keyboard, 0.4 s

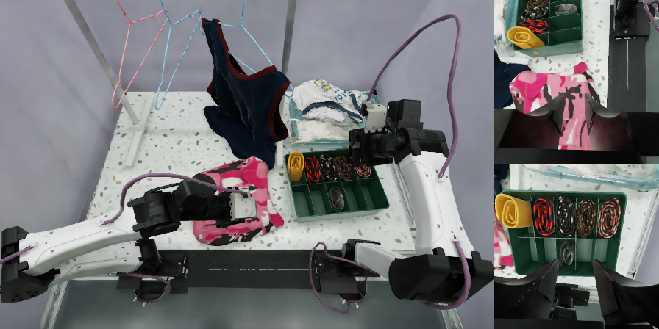R 330 633 371, -7 85 52, 99 -1 14, 54. L 0 651 218, 85 50 17, 9 17 -98, 30. Camera 854, 0 87 48, 100 0 0

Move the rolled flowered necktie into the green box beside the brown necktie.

R> a7 r5 s8 i2 e1 j1 x1 L> x1
